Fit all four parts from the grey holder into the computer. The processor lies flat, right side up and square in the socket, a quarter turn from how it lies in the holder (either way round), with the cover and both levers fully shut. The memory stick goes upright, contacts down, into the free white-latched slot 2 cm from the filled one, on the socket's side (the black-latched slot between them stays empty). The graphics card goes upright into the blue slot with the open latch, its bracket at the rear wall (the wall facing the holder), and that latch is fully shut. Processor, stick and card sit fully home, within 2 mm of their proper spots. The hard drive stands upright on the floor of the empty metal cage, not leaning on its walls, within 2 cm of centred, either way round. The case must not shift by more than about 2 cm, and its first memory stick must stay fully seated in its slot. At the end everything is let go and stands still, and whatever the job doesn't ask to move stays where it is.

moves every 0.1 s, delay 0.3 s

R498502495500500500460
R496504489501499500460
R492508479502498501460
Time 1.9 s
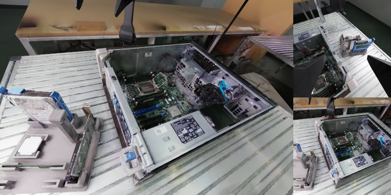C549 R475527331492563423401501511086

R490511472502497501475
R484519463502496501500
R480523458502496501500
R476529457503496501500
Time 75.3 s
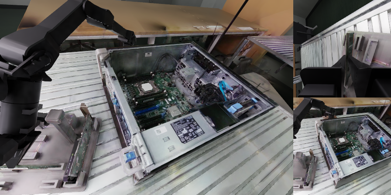C549 R437589262485574434477562575004

R500497500
R499496500499500500500
R498494500
R499496500499500500500
R498494500
R499495500499500501500
R500496500
hold
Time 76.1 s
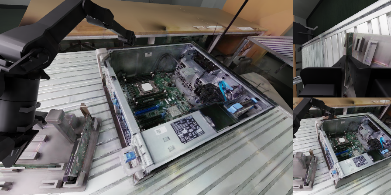C549 R436587262484573434477563574004

hold
hold
hold
hold
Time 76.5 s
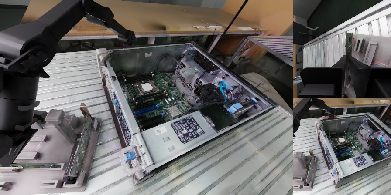C549 R436586262484572433476563574004

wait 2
R499498500
R499495501
R500493501
R499494501499500500500
R499494500
R499495501
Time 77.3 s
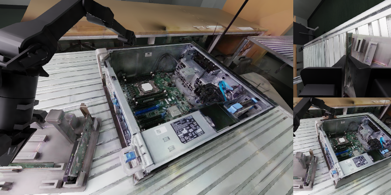C549 R436585262484572433476563574004

R500491501
R500489502499500500506
R499490503
R499490503
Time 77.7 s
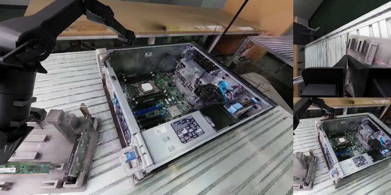C549 R436583263484572432476564573002

R500496502
hold
hold
hold
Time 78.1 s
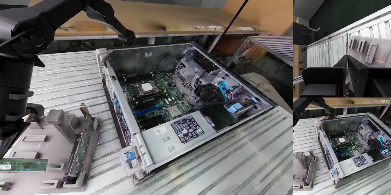C549 R436579263483571432476564573001

R495499504501500503490
R491497509503499506499
R488497516506499508499
R486496521508499508499
R487498528511499505499
